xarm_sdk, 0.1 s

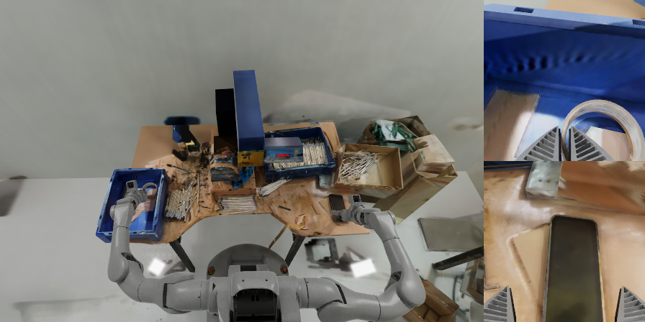R 465 -512 67, 47 2 -88, 2 -100 -1, 110. L 628 605 46, 65 13 -75, 20 -98 0, 9. Camera -131 34 1445, 56 -1 -83, -2 -100 0
right.set_servo_cartesian([464.7, -511.6, 67.3, -179.5, -28.1, 0.8])
right.set_gripper_position(776)
left.set_servo_cartesian([627.7, 604.9, 45.6, 180.0, -41.5, 11.4])
left.set_gripper_position(63)

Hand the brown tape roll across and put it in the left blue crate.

right.set_servo_cartesian([467.5, -518.3, 65.4, -180.3, -28.5, 0.7])
right.set_gripper_position(780)
left.set_servo_cartesian([630.6, 605.3, 42.3, 179.7, -41.9, 11.6])
left.set_gripper_position(46)
